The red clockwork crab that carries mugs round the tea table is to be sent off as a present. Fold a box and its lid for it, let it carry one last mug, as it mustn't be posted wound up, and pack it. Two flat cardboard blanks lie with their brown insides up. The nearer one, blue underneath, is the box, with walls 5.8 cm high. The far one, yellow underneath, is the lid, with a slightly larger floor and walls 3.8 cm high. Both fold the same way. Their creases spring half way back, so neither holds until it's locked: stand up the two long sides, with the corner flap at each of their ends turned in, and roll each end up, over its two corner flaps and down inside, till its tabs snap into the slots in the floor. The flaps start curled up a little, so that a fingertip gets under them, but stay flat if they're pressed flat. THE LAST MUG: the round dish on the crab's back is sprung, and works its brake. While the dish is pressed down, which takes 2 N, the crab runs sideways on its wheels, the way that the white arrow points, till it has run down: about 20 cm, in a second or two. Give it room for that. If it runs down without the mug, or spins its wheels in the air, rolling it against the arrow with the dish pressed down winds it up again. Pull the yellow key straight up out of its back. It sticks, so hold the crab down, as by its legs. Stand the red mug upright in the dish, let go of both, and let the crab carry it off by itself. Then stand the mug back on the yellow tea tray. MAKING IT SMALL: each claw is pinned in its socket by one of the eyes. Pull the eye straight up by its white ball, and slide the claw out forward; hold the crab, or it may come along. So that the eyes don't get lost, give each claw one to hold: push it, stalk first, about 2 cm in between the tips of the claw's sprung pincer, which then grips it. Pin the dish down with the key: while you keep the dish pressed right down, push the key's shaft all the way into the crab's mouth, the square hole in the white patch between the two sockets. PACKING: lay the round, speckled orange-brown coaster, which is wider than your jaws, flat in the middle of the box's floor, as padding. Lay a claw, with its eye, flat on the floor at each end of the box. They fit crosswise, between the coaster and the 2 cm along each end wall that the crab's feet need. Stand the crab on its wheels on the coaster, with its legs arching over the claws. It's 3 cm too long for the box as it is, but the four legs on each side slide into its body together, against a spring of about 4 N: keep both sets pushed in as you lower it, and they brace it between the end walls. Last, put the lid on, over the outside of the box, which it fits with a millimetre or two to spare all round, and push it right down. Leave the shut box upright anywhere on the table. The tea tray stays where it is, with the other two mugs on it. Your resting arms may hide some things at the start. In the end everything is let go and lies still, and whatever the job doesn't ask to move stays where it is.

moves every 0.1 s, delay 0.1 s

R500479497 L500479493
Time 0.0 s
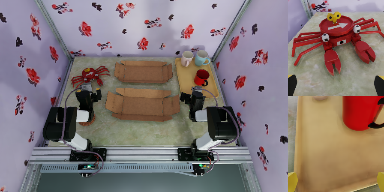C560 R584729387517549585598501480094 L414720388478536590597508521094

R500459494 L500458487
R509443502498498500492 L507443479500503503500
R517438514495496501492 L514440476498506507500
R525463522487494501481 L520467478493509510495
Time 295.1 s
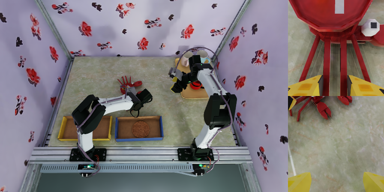C560 R547703387442579518532501595061 L484730371485582555596497529028

L483507482494527502490
L482507482494528502490
L482507483494528502490
L482507483494529503490
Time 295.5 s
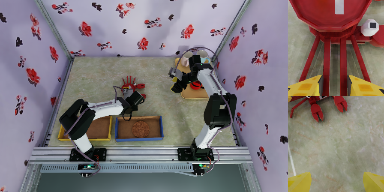C560 R547703387442579518532501595061 L479730369501581559600497502028

L482507483494529503490
L482507484495529503490
L482507484495530503490
L482507485495530504490
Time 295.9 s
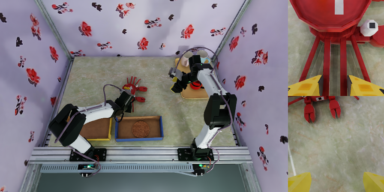C560 R547703387442579518532501595061 L475730368514580558598497481028

L483506486496530504490
L484506486496531504490
R485501500500496500500 L486506486496529504490
R470502499500491501500 L487506486497528504490
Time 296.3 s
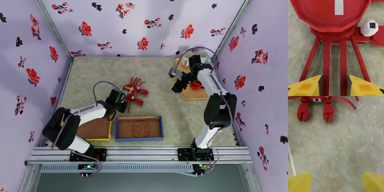C560 R547703387442579518532501595061 L470730369528580554591497458028

R462503500500489501500 L489506485497525504490
R454504497500487501500 L490507485497524504490
R453504497500487502500 L490506486497524504490
R458502498500488502500 L491507486497523503490
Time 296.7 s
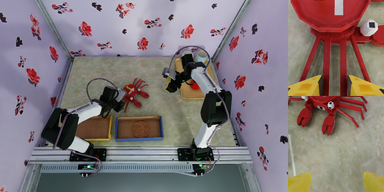C560 R536704387440579512521501598061 L467730371537579549581498441028

R456502498500487502500 L492507488497524503490
R455503498500487502500 L493506490497525503490
R457503496499487502500 L493506491497523504490
R456504493498486502500 L493506493497523504490
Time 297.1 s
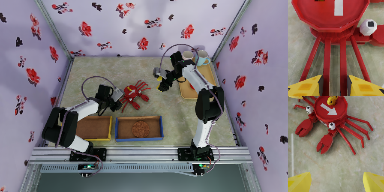C560 R523705389437578506509500600061 L465730372547578542569498427028

R456505493498486502500 L493506493497523504490
R459505492498487501500 L493506493497522504490
R457506490498486501500 L493507494497522504490
R456506490498485501500 L493507494497523504490
